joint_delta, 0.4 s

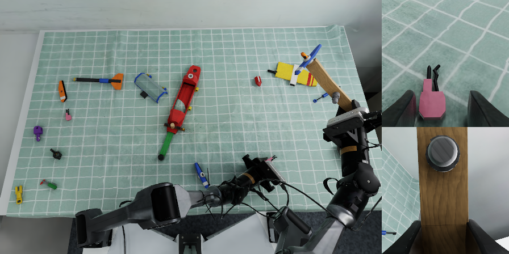R joints -46 53 -36 -89 -31 22, 291 -425 315, 95 -24 -18, 3 -51 86, 30. L joints -77 139 -90 -53 -24 39, 202 -288 15, 48 -72 -50, -83 -56 0, 38. Camera 6 0 928, 36 -1 -93, -2 -100 0

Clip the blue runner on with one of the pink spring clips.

R500500500500500500487 L505509486491502511499
